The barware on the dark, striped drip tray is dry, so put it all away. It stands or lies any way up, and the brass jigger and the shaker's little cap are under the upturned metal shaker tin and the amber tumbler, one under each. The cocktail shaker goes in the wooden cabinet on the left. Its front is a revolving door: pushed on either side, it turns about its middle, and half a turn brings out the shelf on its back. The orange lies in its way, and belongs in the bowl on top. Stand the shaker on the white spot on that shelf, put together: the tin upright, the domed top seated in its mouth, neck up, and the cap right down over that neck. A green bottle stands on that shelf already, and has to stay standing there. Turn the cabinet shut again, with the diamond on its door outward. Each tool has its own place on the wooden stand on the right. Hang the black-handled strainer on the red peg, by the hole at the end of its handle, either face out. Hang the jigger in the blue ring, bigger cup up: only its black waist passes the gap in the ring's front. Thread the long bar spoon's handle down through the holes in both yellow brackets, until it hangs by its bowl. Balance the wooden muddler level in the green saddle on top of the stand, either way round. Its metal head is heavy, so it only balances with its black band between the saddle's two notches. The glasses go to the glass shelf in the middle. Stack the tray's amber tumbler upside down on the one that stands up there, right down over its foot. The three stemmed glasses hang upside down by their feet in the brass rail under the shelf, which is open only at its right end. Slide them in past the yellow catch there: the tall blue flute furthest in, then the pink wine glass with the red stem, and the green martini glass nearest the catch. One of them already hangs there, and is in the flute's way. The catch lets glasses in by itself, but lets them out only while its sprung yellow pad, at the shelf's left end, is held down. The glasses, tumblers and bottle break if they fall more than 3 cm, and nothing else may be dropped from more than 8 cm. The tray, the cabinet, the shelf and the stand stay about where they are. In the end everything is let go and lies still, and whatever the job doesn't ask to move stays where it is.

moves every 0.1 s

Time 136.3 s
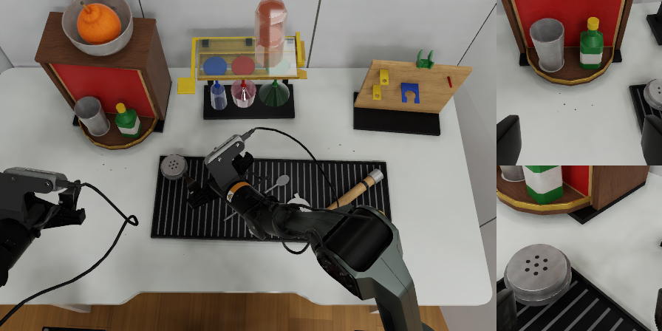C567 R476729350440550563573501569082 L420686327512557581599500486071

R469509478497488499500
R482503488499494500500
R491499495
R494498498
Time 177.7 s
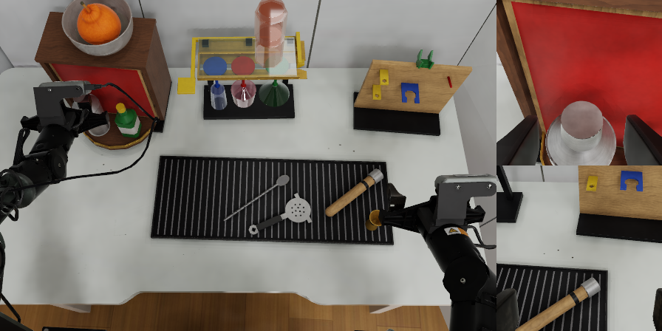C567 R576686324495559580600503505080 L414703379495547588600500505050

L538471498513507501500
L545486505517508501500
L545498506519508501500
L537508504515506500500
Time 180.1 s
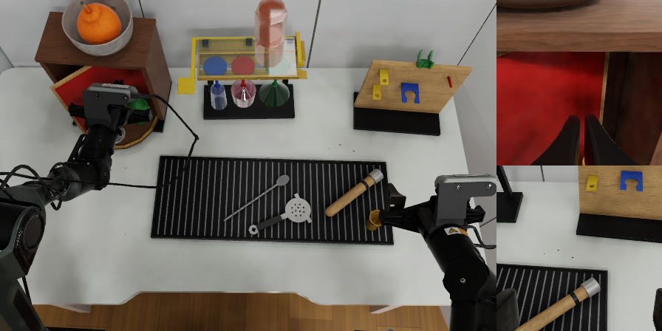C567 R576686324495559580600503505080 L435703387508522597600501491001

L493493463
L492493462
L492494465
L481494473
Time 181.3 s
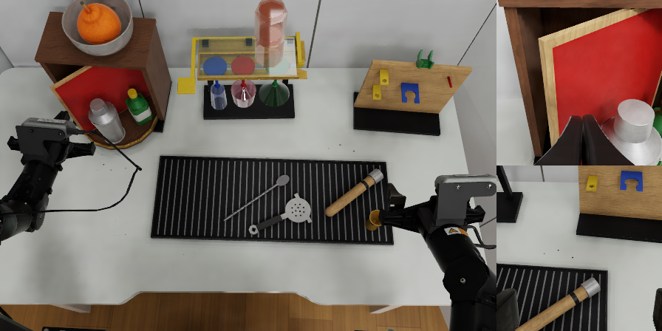C567 R576686324495559580600503505080 L409702369508524597600500492000

L459497501
L470497501
L480498515
L485500528498501501500
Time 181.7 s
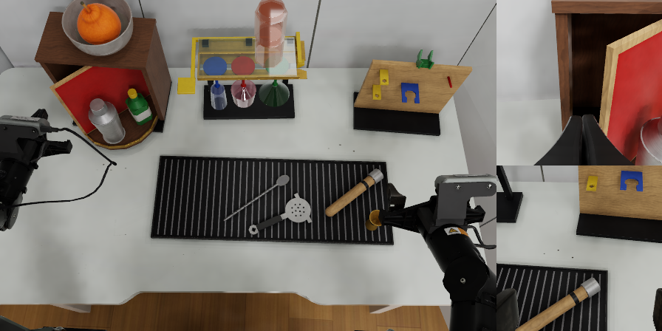C567 R576686324495559580600503505080 L399700371509524597600500491000

L491500537
L497501535
L501502530
L504502522
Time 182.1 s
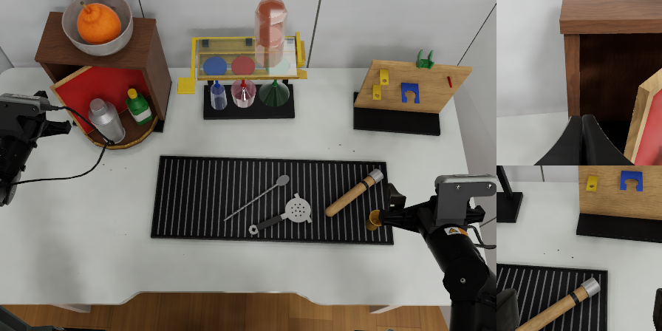C567 R576686324495559580600503505080 L398700381510526596599502489000

L503501518
L501500516
L501500516
L501500514
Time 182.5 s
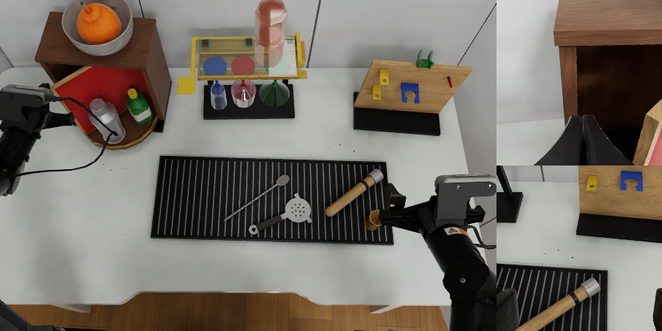C567 R576686324495559580600503505080 L398701385510526596599502489000

L501500513
L500500512
L500500512
L500500511
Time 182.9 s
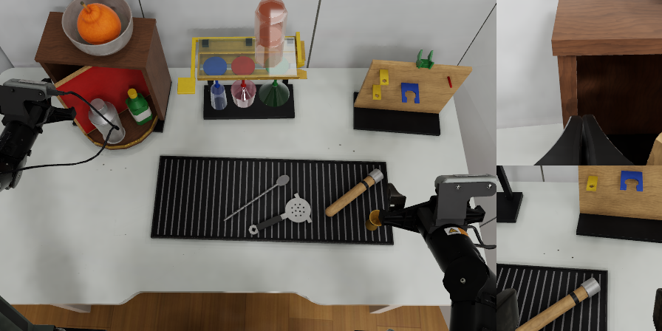C567 R576686324495559580600503505080 L399701388510526596599502489000

L500500508
L500499506
L500499504
L500499504
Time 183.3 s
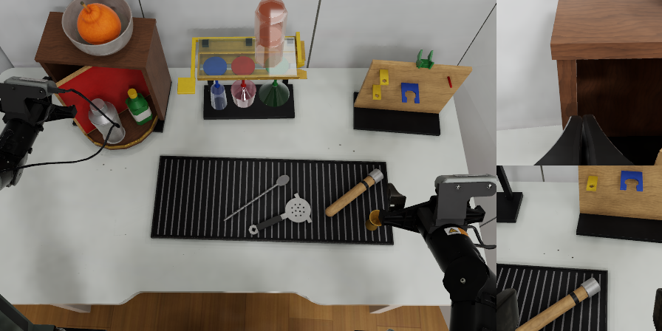C567 R576686324495559580600503505080 L399701389510526596599502489000

L500499504
L500499504
L499500503
hold
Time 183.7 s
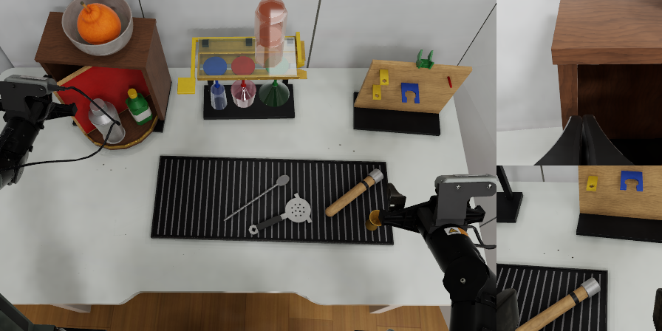C567 R576686324495559580600503505080 L399701390509526596600501490000

hold
hold
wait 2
L504499489501500499500
L508499479
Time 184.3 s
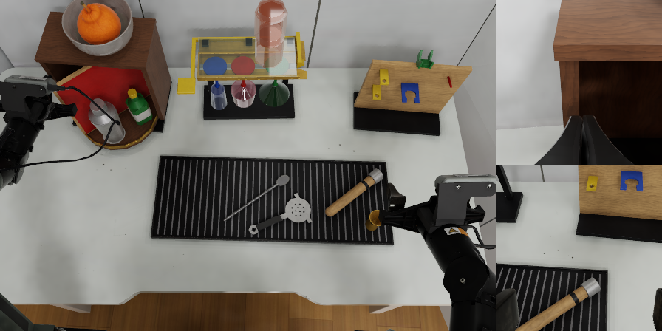C567 R576686324495559580600503505080 L399701389509527596600500491000

L514499472
L519496470
L522495472
L524495474
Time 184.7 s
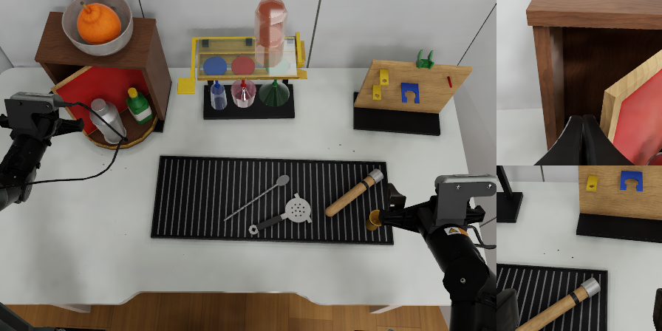C567 R576686324495559580600503505080 L404702380508527596600498492000

L528495477
L531495479
L534495483502502502500
L536495485502502502500
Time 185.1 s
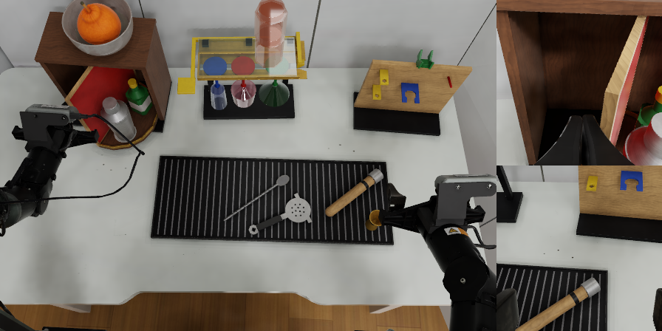C567 R576686324495559580600503505080 L413702375508528596600498493000

L537495489502502502500
L536495492502501502500
L534495498
L532496503
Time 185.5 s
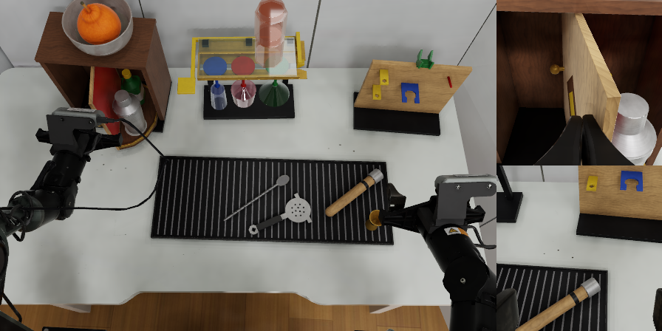C567 R576686324495559580600503505080 L425702373508527596600498492000

L530496508
L529496514
L527497519
L525498522
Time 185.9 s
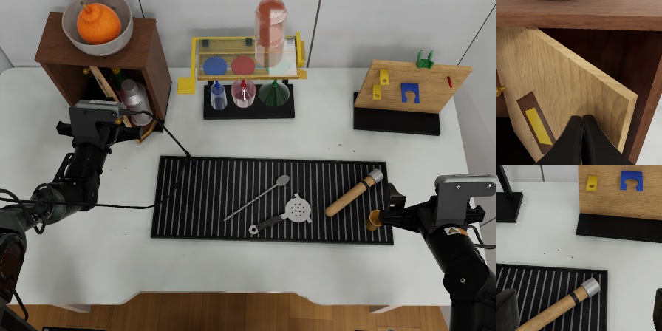C567 R576686324495559580600503505080 L434701378508526596600499492000

L520498525
L517498527
L512498525
L508498522
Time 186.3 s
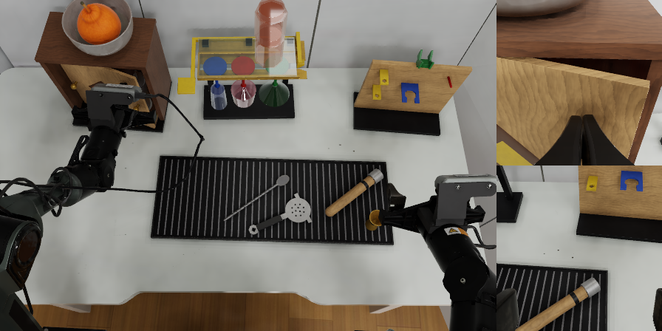C567 R576686324495559580600503505080 L439701386508526596600499492000

L503499518
L501499516
L499499510
L498499505
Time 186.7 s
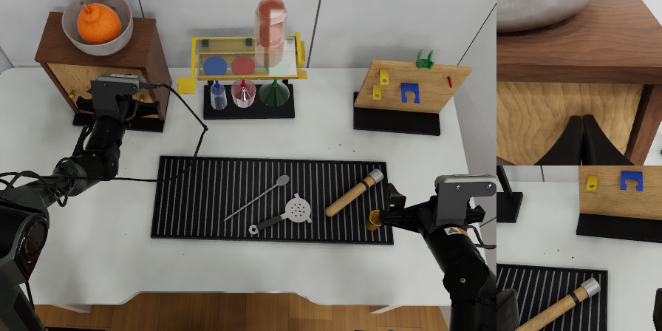C567 R576686324495559580600503505080 L440701391509526596600499491000

L497499502
L497499501
L494499488
L490498476
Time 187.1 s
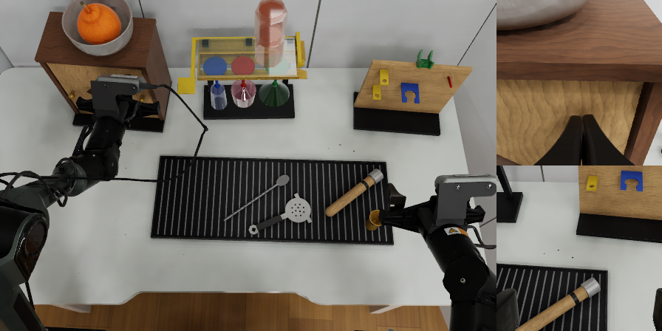C567 R576686324495559580600503505080 L440701390509527596600499491000

L486498464
L484495460
L476495458499501501540
L469496456497502500540
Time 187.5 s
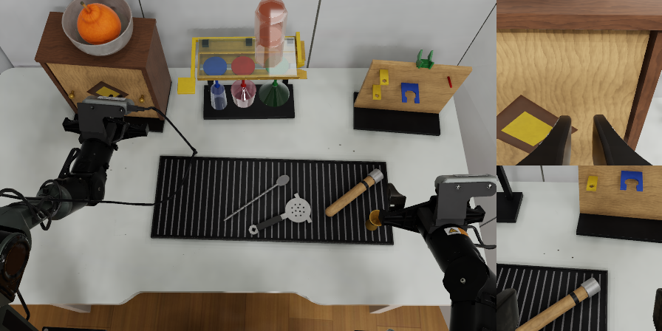C567 R576686324495559580600503505080 L434701377508529595600500492022

L463500453494502500540
L462506450491501501537
L469511453490501502524
L475512458490501502509
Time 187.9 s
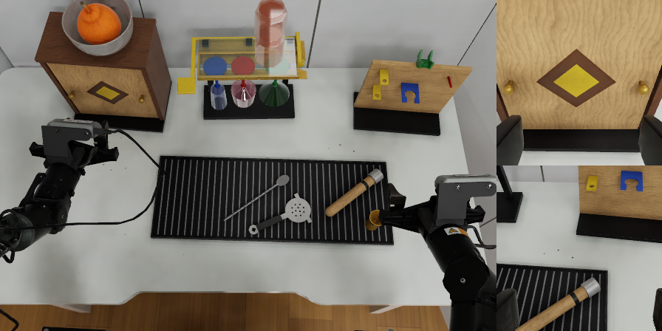C567 R576686324495559580600503505080 L422702363507537593600500492069

L486509472494501501500
L495505484497501501500
L500503492
L500501495
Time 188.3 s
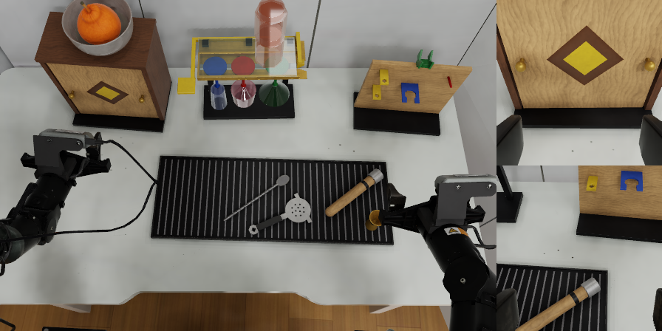C567 R576686324495559580600503505080 L419703359508540591600500492069

L500501495
L500501495
L501501496
L501501498
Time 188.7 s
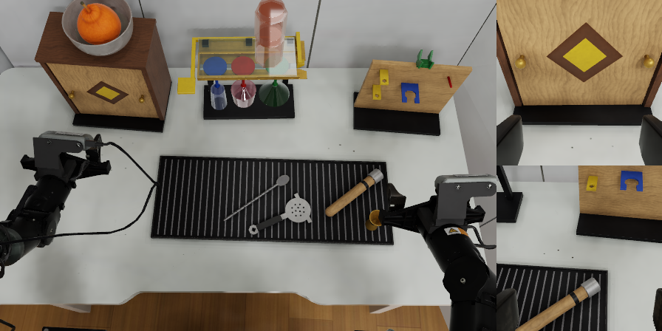C567 R576686324495559580600503505080 L419704357508540591600500492069

hold
hold
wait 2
R497505504496501504492 L488494495498496503500
R494509507492502509492 L476488489496492506500
